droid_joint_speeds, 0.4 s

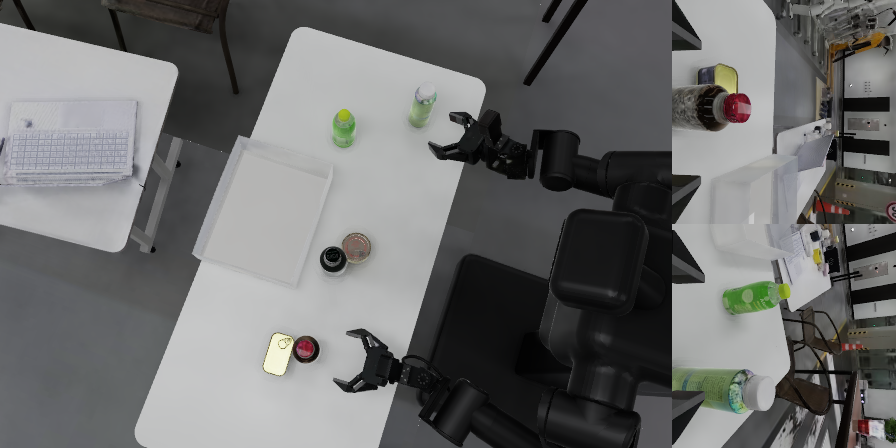R joints 40 -15 -10 -134 -29 22 -22, 368 -350 164, 90 -24 -37, -28 -96 -6, 89. L joints 28 17 -5 -125 18 20 18, 425 239 140, 95 5 -32, 6 -100 1, 99. Camera 410 282 1540, 8 -23 -97, -94 -33 0

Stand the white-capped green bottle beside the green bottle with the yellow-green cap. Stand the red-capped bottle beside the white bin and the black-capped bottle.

[-0.05, -0.08, -0.18, -0.03, -0.31, 0.30, -0.29, 0.17, -0.11, 0.08, 0.04, -0.09, 0.24, 0.46, 0.10, 0.08]
